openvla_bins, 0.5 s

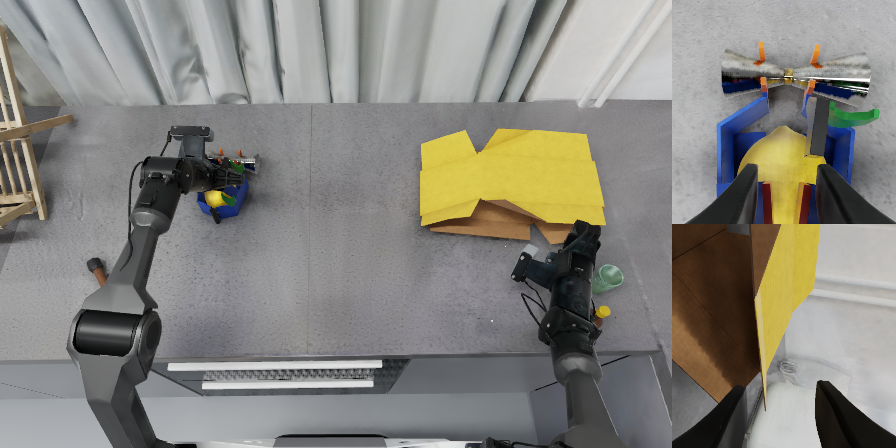R 436 19 815, 41 -64 64, 1 -71 -71, 37. L -251 -98 929, 7 -9 99, 100 7 -6, 29. Camera 864, 0 -47 -88

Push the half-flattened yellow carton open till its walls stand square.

127 129 128 128 127 128 92 128 128 128 127 128 128 91
